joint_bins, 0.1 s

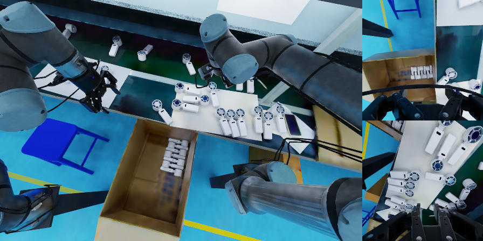R joints 106 -94 108 -102 -119 96, 425 -387 269, 11 -47 -87, 98 18 2, 34. L joints 32 -90 102 -110 -101 55, 342 109 283, -8 -23 -97, 91 -41 3, 87. Camera 19 -95 769, 41 -11 -90, -12 -99 6

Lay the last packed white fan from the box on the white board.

128 128 128 127 128 128 96 128 128 128 127 129 128 255
